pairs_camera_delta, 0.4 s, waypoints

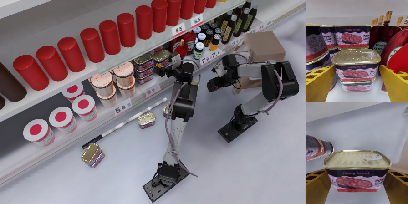R 373 -98 1172, -13 20 97, 93 -33 19, 92. L 68 -224 1115, -58 -68 45, 81 -50 30, 93. Camera 1060, 0 -52 -86

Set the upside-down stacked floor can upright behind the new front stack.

R: position x=-25 y=-29 z=-38 rotation rx=+12.7 ry=-5.9 rz=+3.1 grip=-23 | L: position x=+21 y=+59 z=-30 rotation rx=-6.1 ry=+0.2 rz=+1.8 grip=+1
